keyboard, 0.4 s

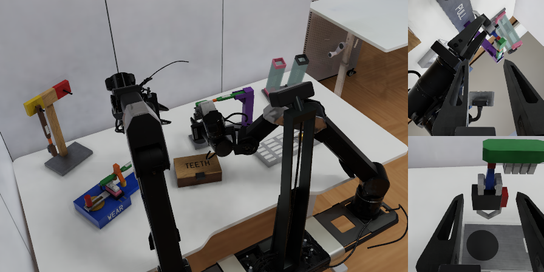R -23 807 1049, -35 14 93, 93 -7 36, 51. L -122 734 964, 51 59 62, -15 -65 75, 35. Camera 922, -1 65 76, 100 1 0

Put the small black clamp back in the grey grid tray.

R> a1 w3 x3
